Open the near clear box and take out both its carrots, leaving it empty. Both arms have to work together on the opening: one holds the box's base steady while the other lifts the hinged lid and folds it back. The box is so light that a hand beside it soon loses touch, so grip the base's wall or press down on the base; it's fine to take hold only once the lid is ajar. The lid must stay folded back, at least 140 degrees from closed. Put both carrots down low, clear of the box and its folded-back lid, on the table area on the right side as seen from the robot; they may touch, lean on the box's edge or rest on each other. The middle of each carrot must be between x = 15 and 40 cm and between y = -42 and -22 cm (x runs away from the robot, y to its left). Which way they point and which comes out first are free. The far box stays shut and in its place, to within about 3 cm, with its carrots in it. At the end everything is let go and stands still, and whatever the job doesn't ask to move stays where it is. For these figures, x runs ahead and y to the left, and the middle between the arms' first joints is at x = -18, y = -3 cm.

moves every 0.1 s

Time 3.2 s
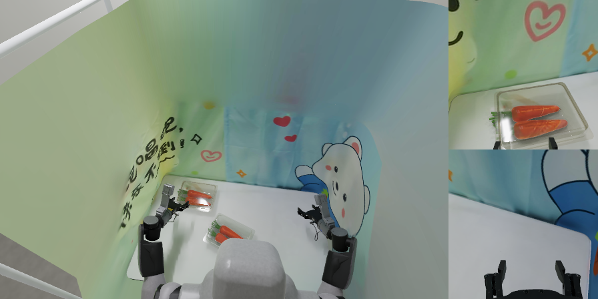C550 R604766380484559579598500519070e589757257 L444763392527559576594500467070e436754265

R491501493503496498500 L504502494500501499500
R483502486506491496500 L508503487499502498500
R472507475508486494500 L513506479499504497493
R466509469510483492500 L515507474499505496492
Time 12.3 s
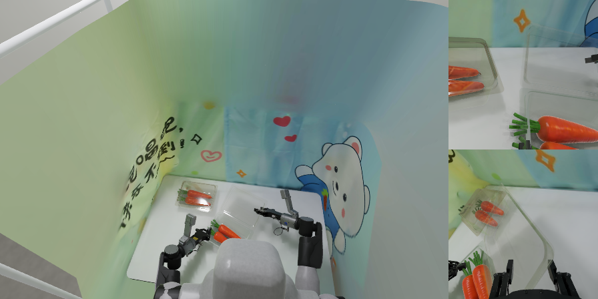C550 R545780385430547553570561538049e578759272 L482790364556553564583474450002e447750240

R500520506493505505500e498500503
R500513504495503504500e503499502
R501508501
R499502501
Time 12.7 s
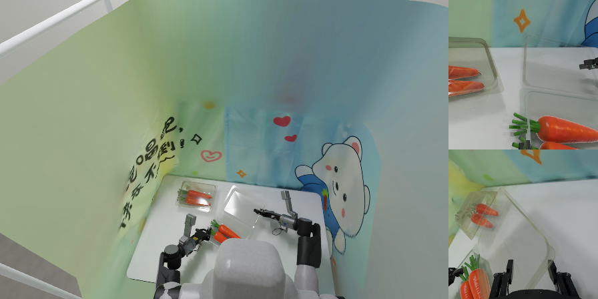C550 R545784386430547553568566532049e577759272 L482790364556553564583474450002e447750240

hold
hold
R506499498
R512499494
R521498488
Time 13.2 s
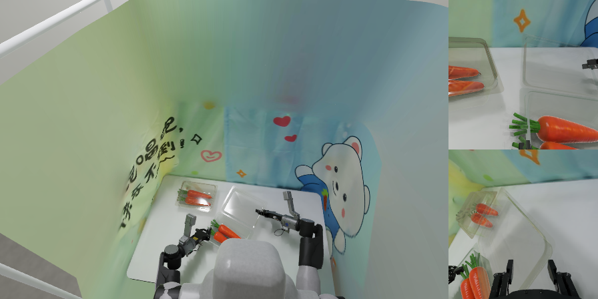C550 R548784384429547553568566532049e579759271 L482790364556553564583474450002e447750240

R524498484
R516495478504497496500
R505492473507493493500e525496475
R490488466510489489500e525494471
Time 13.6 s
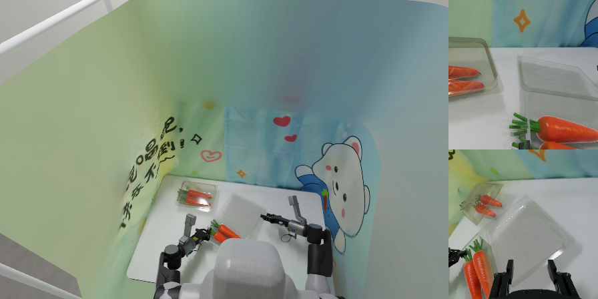C550 R552780375429548552570559541049e587758262 L482790364556553564583474450002e447750240

R481488461511486486500
R473486459512485486500
R473486461513485486500
R467494468512485487500
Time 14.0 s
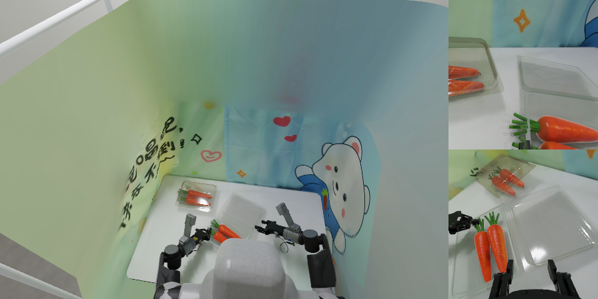C550 R542775361430554547569534563049e594755252 L482790364556553564583474450002e447750240

R461503475512486487500
R453510482512486487500
R448515486512485488500
R454512491510487490500
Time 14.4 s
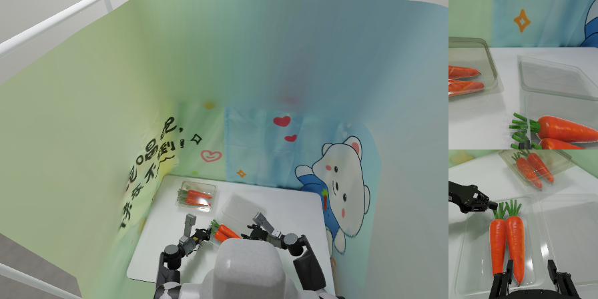C550 R524779355433561543560510580049e596754253 L482790364556553564583474450002e447750240

R463511493508490492500
R476506496505493495500
R484504496503496497500
R493501500
